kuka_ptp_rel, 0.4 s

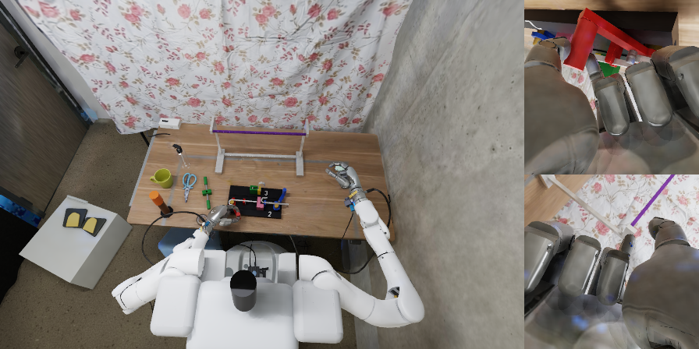R joints -115 -60 45 -126 50 -3 0, 488 -316 349, 41 86 -29, -82 49 30, 23, tips -60 -145 235, -57 -175 235, -29 -143 139, -8 -144 135, 11 -149 126. L joints 91 54 17 -118 18 -2 20, 355 103 64, 15 -70 -70, 98 21 0, 18, tips -61 153 219, -62 183 221, -33 154 124, -12 156 120, 8 162 113. Camera -193 -43 1420, 51 2 -86, 5 -100 0

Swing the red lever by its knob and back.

R: GRIP(24.0)
L: PTP_REL {A1 5.97, A2 5.40, A3 -7.38, A4 5.31, A5 -4.76, A6 -9.29, A7 2.42}
L: GRIP(0.0)
